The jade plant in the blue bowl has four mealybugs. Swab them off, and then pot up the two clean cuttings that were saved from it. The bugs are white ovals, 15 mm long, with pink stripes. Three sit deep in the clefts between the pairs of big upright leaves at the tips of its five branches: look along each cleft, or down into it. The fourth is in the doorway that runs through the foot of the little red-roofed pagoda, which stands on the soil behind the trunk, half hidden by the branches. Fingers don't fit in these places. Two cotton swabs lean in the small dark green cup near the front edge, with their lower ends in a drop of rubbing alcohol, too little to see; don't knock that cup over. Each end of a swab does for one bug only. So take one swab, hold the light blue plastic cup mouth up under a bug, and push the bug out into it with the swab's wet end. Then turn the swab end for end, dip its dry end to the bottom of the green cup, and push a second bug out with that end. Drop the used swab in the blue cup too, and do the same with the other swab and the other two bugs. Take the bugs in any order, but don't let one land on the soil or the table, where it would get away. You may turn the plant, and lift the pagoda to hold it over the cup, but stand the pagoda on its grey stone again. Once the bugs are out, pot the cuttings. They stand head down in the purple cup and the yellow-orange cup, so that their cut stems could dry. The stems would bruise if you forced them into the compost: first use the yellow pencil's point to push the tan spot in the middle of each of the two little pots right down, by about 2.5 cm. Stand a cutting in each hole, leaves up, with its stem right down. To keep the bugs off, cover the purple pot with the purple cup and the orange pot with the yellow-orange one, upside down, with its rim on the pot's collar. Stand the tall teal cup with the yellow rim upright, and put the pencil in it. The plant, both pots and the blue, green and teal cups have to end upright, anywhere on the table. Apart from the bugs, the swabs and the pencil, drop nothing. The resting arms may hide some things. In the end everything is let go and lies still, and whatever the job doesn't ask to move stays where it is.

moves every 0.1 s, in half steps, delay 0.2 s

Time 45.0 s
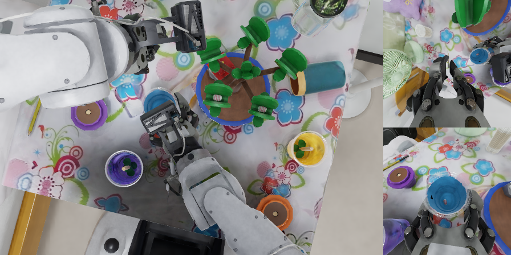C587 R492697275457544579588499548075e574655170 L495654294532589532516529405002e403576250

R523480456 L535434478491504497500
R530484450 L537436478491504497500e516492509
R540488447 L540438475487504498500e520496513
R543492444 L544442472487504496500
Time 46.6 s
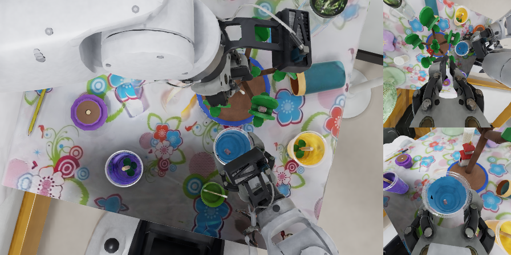C587 R529685254456544578587500548075e608639147 L525635271541591492502490400002e422573259

R538488530 L509520490
R531490525 L505510495e502514502
R526492524 L504504497e500512500
R531490527 L504502497
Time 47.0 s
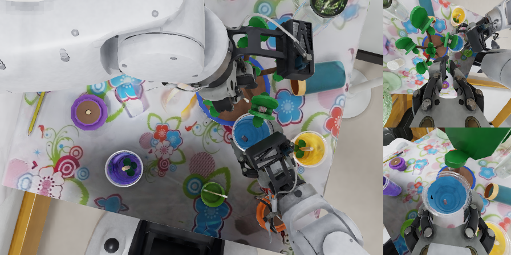C587 R537682260456544579587500549075e611636149 L527639269542590489500488401002e424576260

R524492520 L502502498
R519492517
R515494514
R512496512
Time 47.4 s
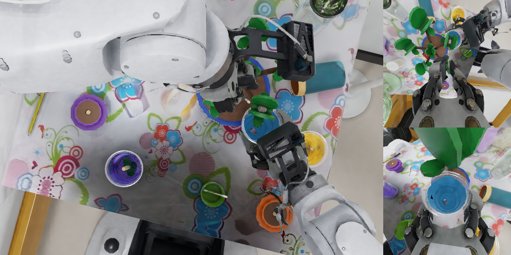C587 R541680264457544579588500548075e612636151 L527640269542590489500487401002e424577260

R512496510
R514496512
R514494512
R510496509
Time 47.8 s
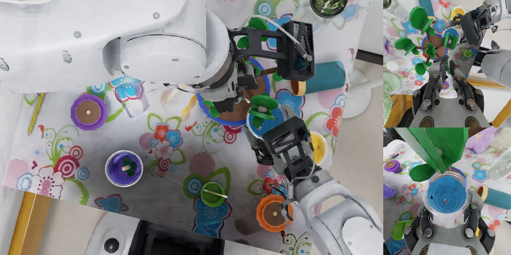C587 R543680266457544579588500548075e612635152 L527640269542590489500487401002e424577260

R505498505
hold
hold
hold
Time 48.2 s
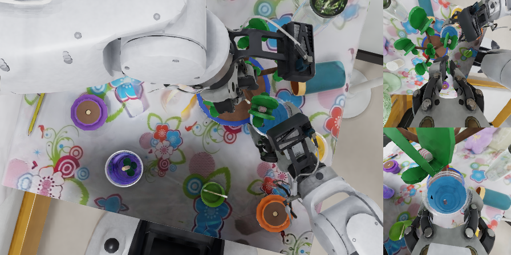C587 R545680267457544579588499548075e613635152 L527640269542590489500487401002e424577260

hold
R502498500 L502504500
R504498501 L504506499
R506498501 L506512499
R506500501 L508516499
R506500501 L510522498
R506500499 L510522498
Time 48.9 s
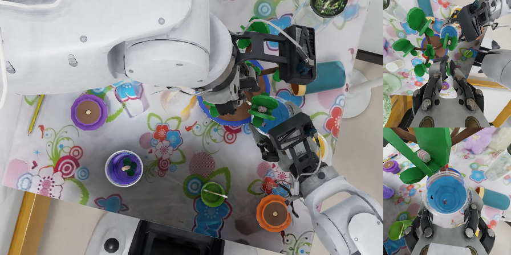C587 R545679267457543579587499548075e613635152 L528642268541590489500488401002e425578261

L514518498
L516514499
L520508497
L520504497
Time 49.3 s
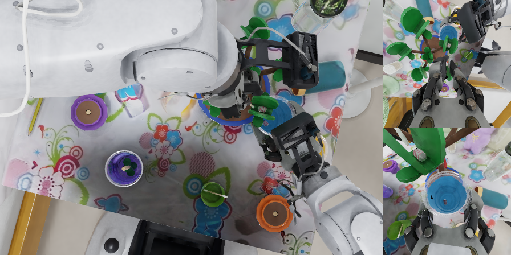C587 R546679267457543579588499548075e614634152 L531645268541590489500488401002e428579261

L522500496
L518500499
L516500499e511510502
L514500500e509512503
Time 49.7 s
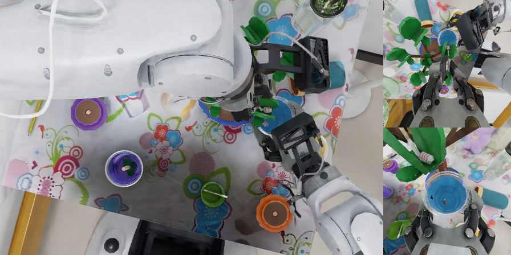C587 R546679267457544579588499548075e614634152 L535646266541590489500488401002e431580262

L514500498
L510500498
L508500501
L507500503
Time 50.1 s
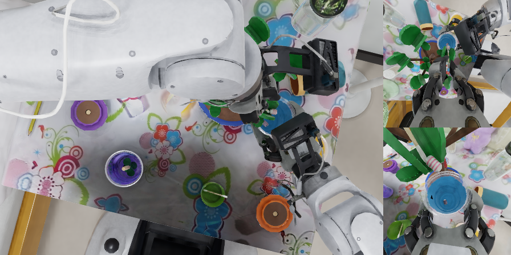C587 R546679267457543579588499548075e614634152 L537646266541590488500487401002e433581262

L505500503
hold
hold
hold
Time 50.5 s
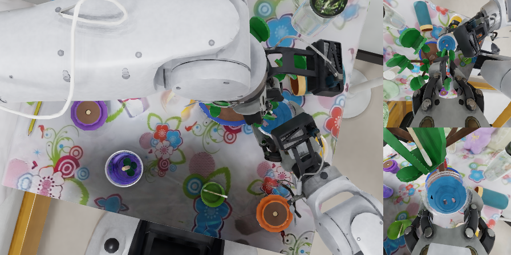C587 R546679267457543579588499548075e614634152 L538646266541590488500488401002e434581263

hold
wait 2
R494500489500498500500 L498492500
R488500478500496500500 L496484501
R478500455500490500500 L493466497
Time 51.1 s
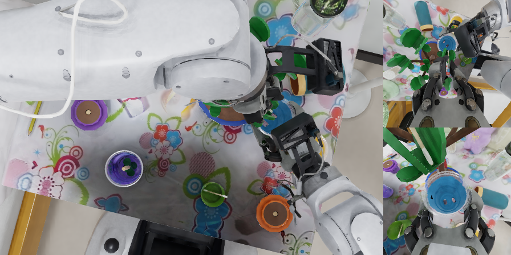C587 R546679267456543579587499549075e614633151 L538646266541590488500487401002e434581263

R469500438498486500500 L491452493
R475502449498488498500 L493460495
R475496449498486498500 L490458488504502497500
R470488442498484500500 L484450476
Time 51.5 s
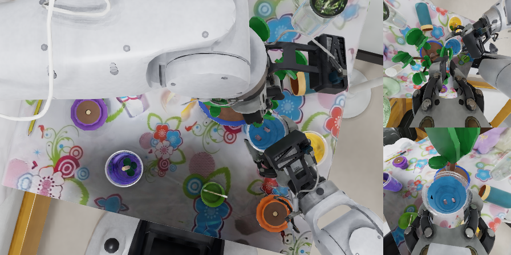C587 R541679258451544575583499555075e616630148 L537639265542590489500487401002e432578262

R467486439498482500500 L485442474
R473486448498482498500 L482448467506502497500
R476486455500484498500 L476452453510502496500
R482488467500488498500 L476462453508502499500
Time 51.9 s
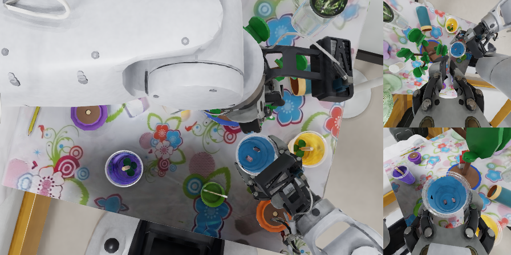C587 R535675247442544568576500565075e619625146 L534629261543590490500489401002e428574261

R488494478498492500500 L476490451508502499500
R496496489 L472516444508502497500
R499500494 L478518453504504497500
L479534463502504498500
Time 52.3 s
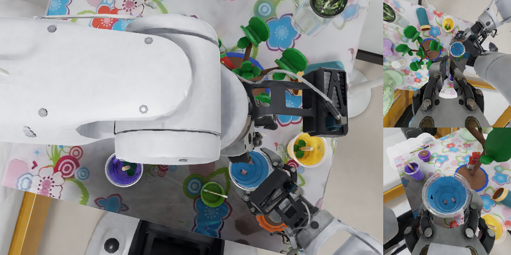C587 R533674242438545565572500569075e621622145 L529626251544589496499496400002e422572259

L482552468506502497500
L479564459
L485566462502502498500e487546496
L490570467e489552498
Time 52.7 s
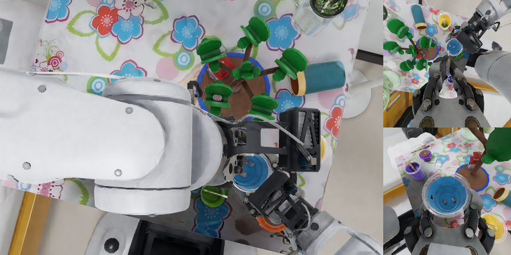C587 R532674242438544564572500569075e621622145 L525635244546589498498498400002e418576258

L491558469500502498500
L501550480
L508544488
L510542488
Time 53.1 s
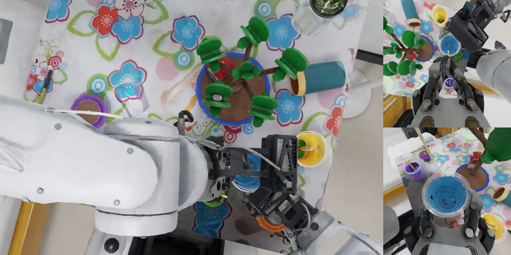C587 R533674242438545564572500569075e621622145 L524646240548588499497501400002e418583258

L507526493
L508520497
L510520500
L510520498
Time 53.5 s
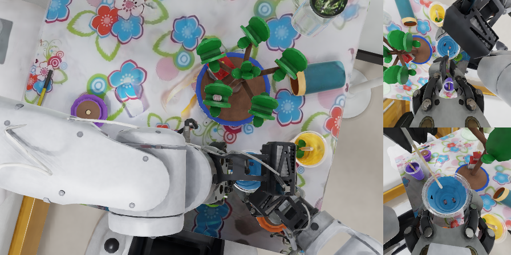C587 R533674242438545564572500569075e621622145 L526652238547588499497500400002e420586259

L508516499
L506514499
L504510499e502516500
L504510499e504516499
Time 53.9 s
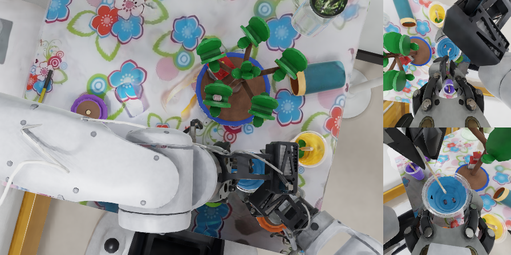C587 R533674242438545564572500569075e621622145 L528655238547588499497500400002e422588259

L506512499
L506512499
L504506497
hold
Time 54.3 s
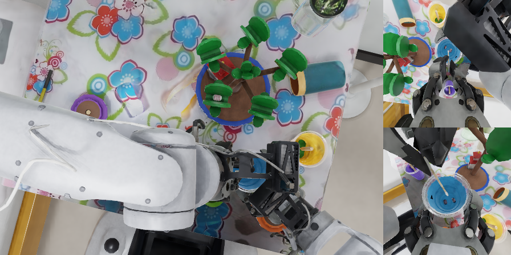C587 R533674242438545564572500569075e621622145 L529657238547588499497500400002e423590259

hold
hold
L500500500500500500514
L500500500500500500512
L500500500500500500508
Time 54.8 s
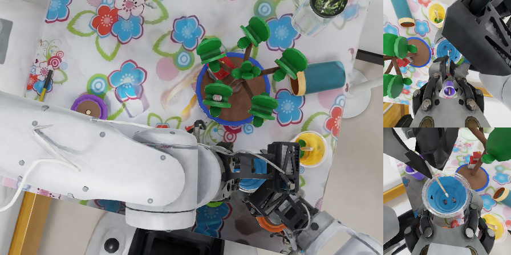C587 R533674242438545564572500569075e621622145 L529657238547588499497500400005e423590259

hold
hold
hold
R513498504
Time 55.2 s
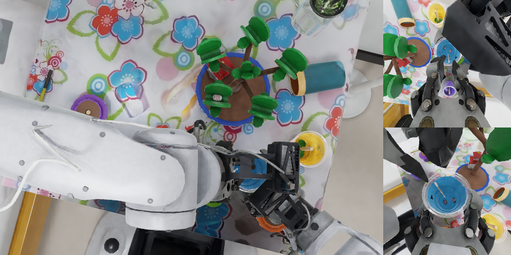C587 R533674242438545564572500569075e622621145 L529658238547588499497500400013e423590259

R524498508500498500500
R549500514
R568500521
R562500518
R559498524
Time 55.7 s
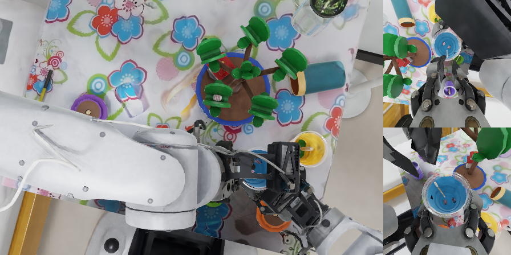C587 R538673243437544564571501570075e624618145 L529657238547588499497500400013e423590259

R560494530
R565494536502500498500
R551490548 L498496500
R541486562 L496492499
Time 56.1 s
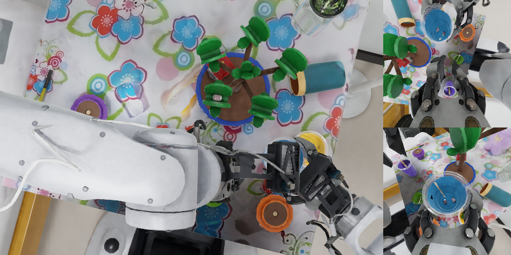C587 R551672249437544563571501570075e626614147 L529657238547588499497500400013e423590259

R529480564 L494492499
R519478566 L491496495501502504500
R512478571 L486500492501502508500
R505480552 L492500491501502506500
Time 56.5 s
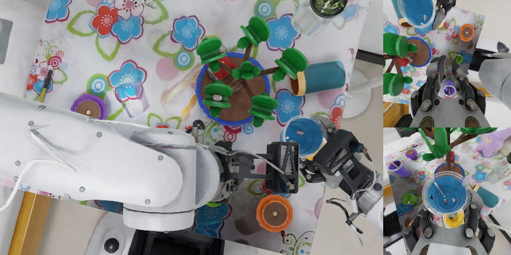C587 R557671259437546563571501570075e626617151 L528657238546589499497500400013e423589260

R501484532 L495526483503506516500
R501492520500498500500 L494552475504508526500
R500494514 L499566470505510528500
R499496506e494512501 L501568471505508528500
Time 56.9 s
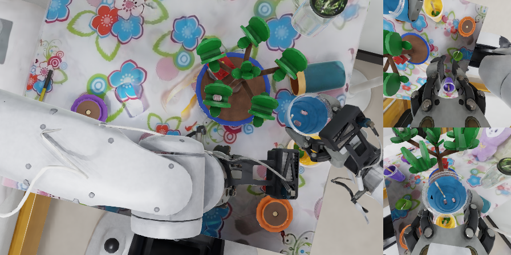C587 R558668267437545563571500570075e624621155 L527662235536593499494501400013e430590261

L502566473504508526500e573530502
L502566473504508524500e572532496
L502568473502508524500
L502562475504508524500
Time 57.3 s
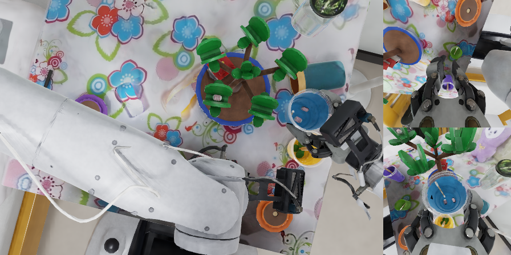C587 R558668268437545563571500570075e623623155 L527675230519598501488503401013e445594262

L502538486503504516500
L500530486502504512500
L498532488502504512500
L500534486502504512500e545496492
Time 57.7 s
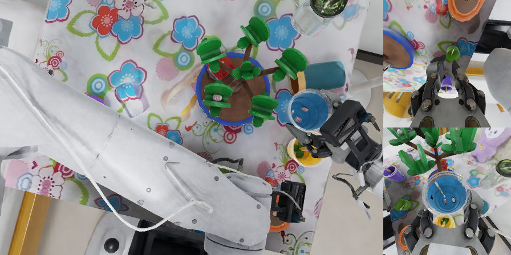C587 R558668268437545563571500571075e623623155 L528684226507600502484503401013e457597260

L500528490502502510500e541490493
L501520496503502508500
L499516496501502508500
L499514496501502506500
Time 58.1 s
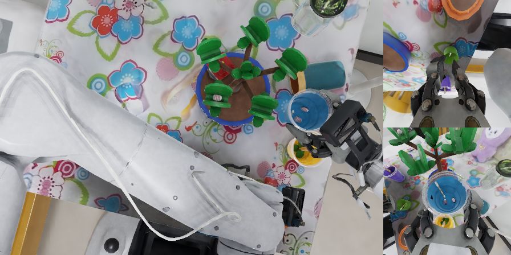C587 R558668268437545563571500571075e623623155 L528689224500600503482503402013e463597259

L499514494501502506500
L497514494501502506500e525490494
L499514494501502506500e525488494
L500508500
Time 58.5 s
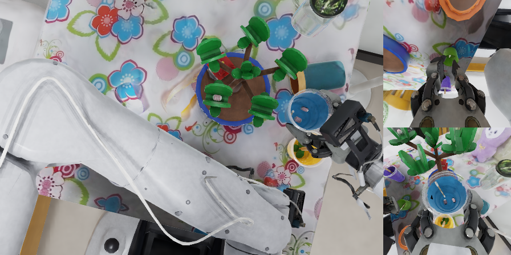C587 R558668268437545563571500571075e623623155 L527692222496600503481502402013e467597258

L500504500
hold
hold
hold
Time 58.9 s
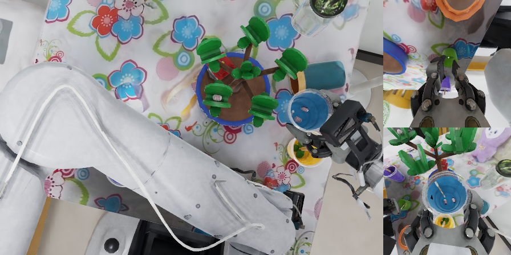C587 R558668268437545563571500571075e623623155 L527693222495600504480503402013e469597257

L498504500
L498508500498498498500
L498514500
L498518502499498496500
L498516500
L498514500
L500514500
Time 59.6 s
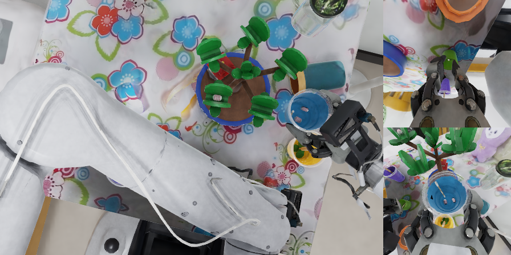C587 R558668268437545563571500571075e623623155 L527696223497600503482503402013e468598257

L500514502
L500510500
L500508500
L500504498500500500495
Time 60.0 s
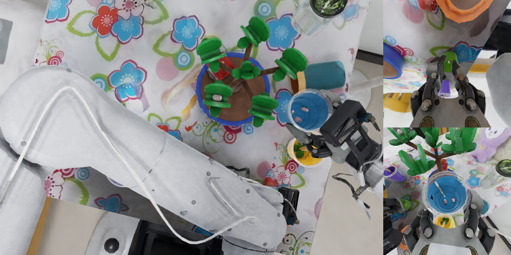C587 R558668268437545563571500571075e623623155 L527699223497600503482503402013e468599257

L500502498500500500495
L500500500500500498495
L500500500500500500495
L500500500500500500495
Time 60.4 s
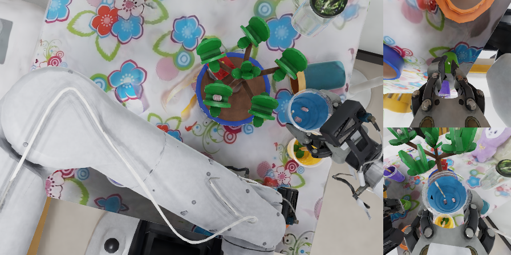C587 R558668268437545563571500571075e623623155 L527699223497600503482503402006e468600257

hold
hold
hold
L500500500500500500506
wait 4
L504494499
L508488499
L515470495
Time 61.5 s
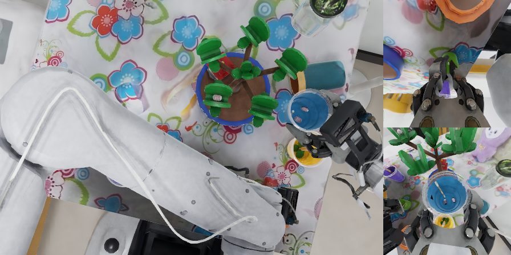C587 R558668268437545563571500571075e623623155 L527699223497600503482503402001e469599257

L519456495
L518440497
L513432502499502496500
L509428515498500490500
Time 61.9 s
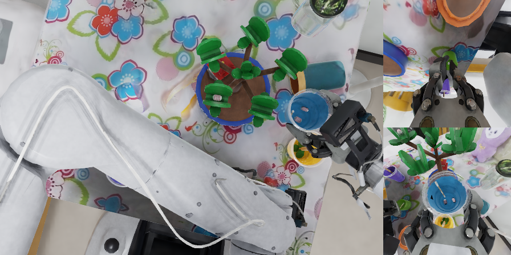C587 R558668268437545563571500571075e623623155 L530692222497600503482503402001e468596257

L502428524498500488500
L500444522498500490500e468454516
L500446526498502488500e460456515
R500502500 L500440535497502484500
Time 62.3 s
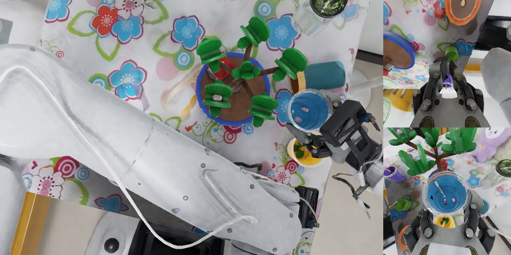C587 R558668268437545563571500571075e623623155 L531679226503600502483502402001e462589260

R498502498 L499434541497500480500
L500458522498500486500
R493510497502504502500 L498458523496500489500
R491518493505508503500 L498446527495502485500
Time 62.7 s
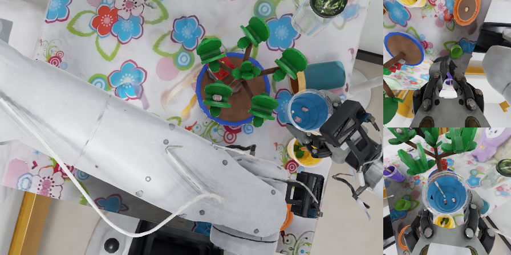C587 R558668268437545563571500571075e623623155 L531668232514599500483503402001e452582263

R484524487505508503500 L501432542497498480500
R486518488 L500456524498500488500
R480522487503510504500 L500456524498500488500
R476530488507516503500 L498446527495500485500
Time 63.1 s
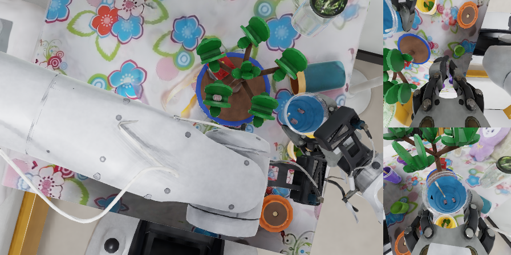C587 R557672266440542567574499567075e621625152 L530658239523597498483502402001e441579263

R464540478507516505500 L499434541497498480500
R473526484503510506500 L500456526498500486500
R465520488503510506500 L500456524498500486500e460504493
R461516495507516503500 L499446529495502485500e454506490
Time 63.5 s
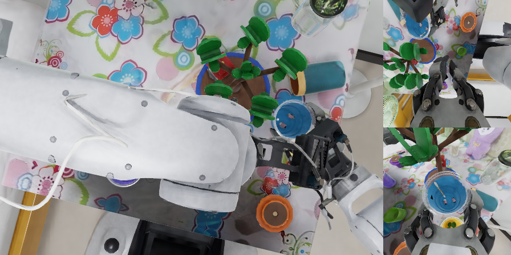C587 R553677265446538575580497559075e618628150 L530649244532594495483501402001e433577262

R443520487507516505500 L497434539497500482500
R458510491505510505500 L498458527498498488500
R455506496505512505500 L501458528498498486500
R447502501507518503500 L499448533495500485500
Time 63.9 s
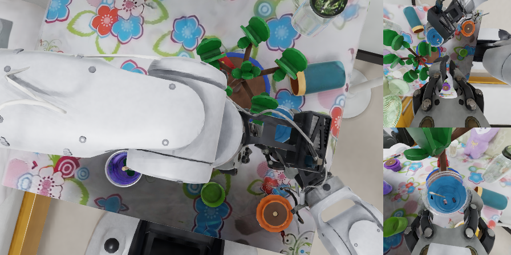C587 R545681263454534582586496550075e611635147 L529638250543590493482501402001e424577260

R428504496507516507500 L498436545497498480500
R425502503509518507500 L495452552497498482500
R424504509509522507500e410556495 L490472559498498486500e472520489
R438502506505516507500e426542496 L493488544496498490500e483522493
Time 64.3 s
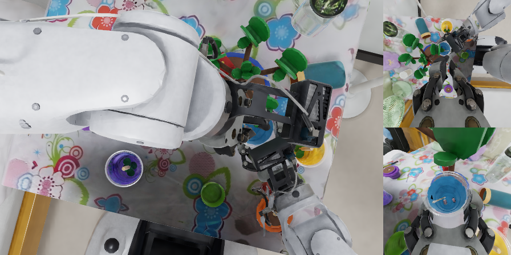C587 R536682264465528589592494538075e602642146 L529628258553584490481500402001e418577258

R442500514505518507500 L492508536497498494500
R442498526509522503500 L490524538
R444496518507514505500 L491522530
R453488520507514505500 L494514515
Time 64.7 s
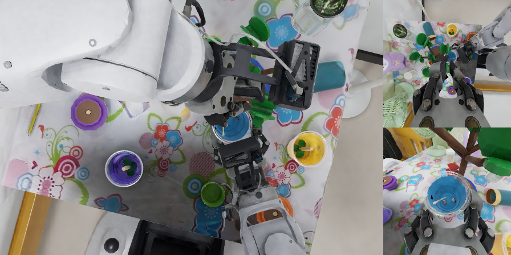C587 R524683267478523595597494524075e587650147 L527629267557582490482500402001e415579257

R460488527507518503500 L497508509
R461488521505512505500 L497506507
R473484519505510505500 L498504502
R481482519505510503500
